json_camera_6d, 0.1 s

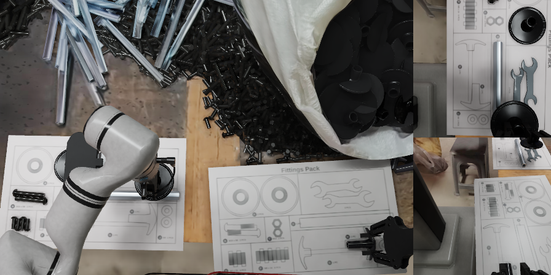R 298 195 933, -57 22 79, -5 -97 23, 24. L -99 79 957, 4 24 97, 1 -97 24, 19. Camera 1034, 0 -24 -97
{"right": {"position": [0.298, 0.195, 0.933], "rotation": [-0.819, -0.097, -0.566, -0.046, -0.971, 0.233], "gripper": 0.024}, "left": {"position": [-0.099, 0.079, 0.957], "rotation": [-0.999, -0.001, 0.038, 0.010, -0.970, 0.244], "gripper": 0.019}}

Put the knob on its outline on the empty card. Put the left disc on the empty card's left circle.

{"right": {"position": [0.298, 0.195, 0.933], "rotation": [-0.819, -0.098, -0.566, -0.044, -0.972, 0.233], "gripper": 0.024}, "left": {"position": [-0.070, 0.080, 0.955], "rotation": [-0.999, -0.004, 0.033, 0.012, -0.971, 0.239], "gripper": 0.000}}
